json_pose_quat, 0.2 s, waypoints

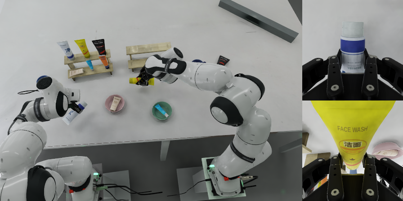R 521 58 85, 5 65 -76, -100 8 1, 37. L 355 413 84, 8 -7 -99, -69 -72 -1, 39. Camera -150 1 1143, 45 -1 -89, -7 -100 -2
{"right": {"position": [0.521, 0.058, 0.085], "rotation": [0.252, -0.635, 0.691, 0.236], "gripper": 0.037}, "left": {"position": [0.355, 0.413, 0.084], "rotation": [0.016, 0.926, -0.374, 0.049], "gripper": 0.039}}

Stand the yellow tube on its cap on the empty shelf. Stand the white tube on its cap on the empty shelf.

{"right": {"position": [0.529, 0.057, 0.088], "rotation": [0.254, -0.650, 0.683, 0.214], "gripper": 0.000}, "left": {"rotation": [0.018, 0.926, -0.374, 0.046], "gripper": 0.000}}
